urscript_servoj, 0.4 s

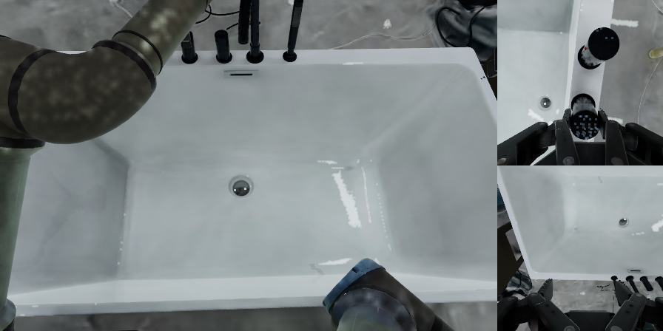R joints 44 -127 110 -96 -71 -42, 376 -376 977, 48 -2 -88, 0 100 -2, 88. L joints 70 -34 42 -96 -91 65, 820 151 634, -5 1 -100, 99 11 -5, 41. Camera 73 7 1309, 45 -3 -89, -3 -100 1
servoj([0.7626, -2.2085, 1.9219, -1.6754, -1.2402, -0.7302]) # right
rq_move(0) # right
servoj([1.2274, -0.6016, 0.7416, -1.6668, -1.5885, 1.1324]) # left
rq_move(136) # left

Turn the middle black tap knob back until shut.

servoj([1.2272, -0.6079, 0.7033, -1.6201, -1.5883, 1.1322]) # left
rq_move(47) # left
